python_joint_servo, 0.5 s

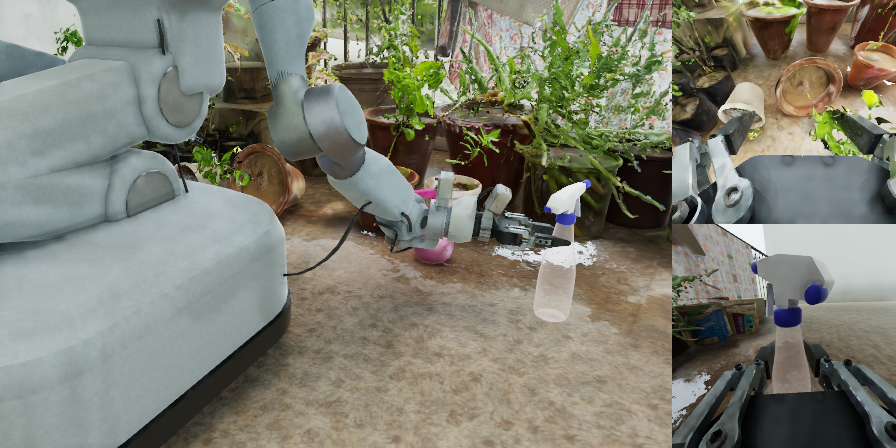R joints -76 67 26 65 31 38 65, 268 -667 168, 24 -97 -7, -97 -24 0, 41. L joints 115 -72 -30 -123 -12 14 -2, 299 210 230, 81 -13 -58, -16 -99 0, 101. Camera -751 -741 588, 82 43 -39, 47 -88 0
right.servo_j([-1.324, 1.170, 0.459, 1.128, 0.546, 0.657, 1.131])
right.gripper.move(0.041)
left.servo_j([2.012, -1.265, -0.515, -2.154, -0.202, 0.247, -0.037])
left.gripper.move(0.101)

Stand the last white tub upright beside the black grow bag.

right.servo_j([-1.321, 1.174, 0.461, 1.129, 0.543, 0.645, 1.137])
right.gripper.move(0.072)
